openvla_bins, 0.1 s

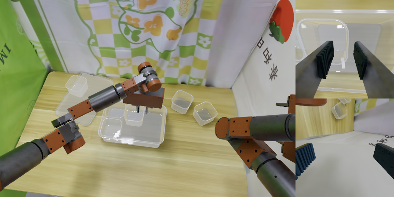R 373 66 634, 6 -4 100, 9 -99 -5, 88. L -22 49 983, -5 51 86, 99 14 -3, 30. Camera 953, 0 -52 -85

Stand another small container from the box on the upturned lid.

128 128 128 128 128 128 255 128 131 131 128 128 128 86
